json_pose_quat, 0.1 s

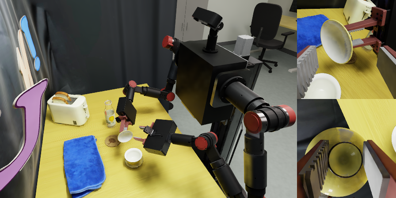R 469 14 182, 38 85 -36, -40 -21 -90, 27. L 408 97 230, 60 -73 -34, -64 -69 34, 50. Base. Head 0 57. Camera 561 710 847, -25 -79 -56, -95 30 0
{"right": {"position": [0.469, 0.014, 0.182], "rotation": [0.563, -0.776, 0.283, -0.039], "gripper": 0.027}, "left": {"position": [0.408, 0.097, 0.230], "rotation": [0.338, 0.791, -0.206, 0.465], "gripper": 0.050}, "base": [0.000, 0.000, 0.000], "head": [0.000, 0.999]}

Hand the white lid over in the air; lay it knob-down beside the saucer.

{"right": {"position": [0.471, 0.009, 0.187], "rotation": [0.596, -0.732, 0.328, -0.014], "gripper": 0.022}, "left": {"position": [0.408, 0.090, 0.228], "rotation": [0.340, 0.793, -0.200, 0.464]}, "head": [0.000, 0.997]}
